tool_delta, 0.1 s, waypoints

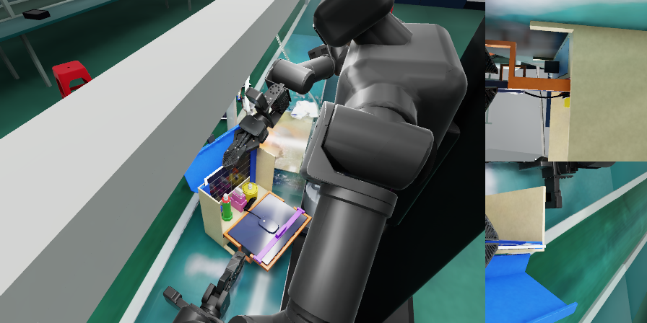R -48 544 565, -60 50 -63, -74 -4 67, 3. L -7 731 372, 45 3 89, -2 -100 5, 13. Camera 788, 0 69 73, 100 0 0

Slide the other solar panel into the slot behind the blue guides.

R489498504501499501497 L500500500500500500501
